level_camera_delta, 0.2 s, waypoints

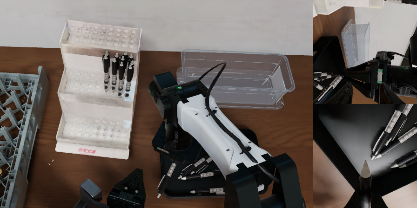R 119 772 347, 10 99 -2, 90 -10 -43, 9. L 26 710 270, 30 18 94, -1 -98 19, 28. Camera 879, 8 84 54, 100 -9 0

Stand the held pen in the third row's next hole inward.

R476452490505565506491 L500500500500500500499
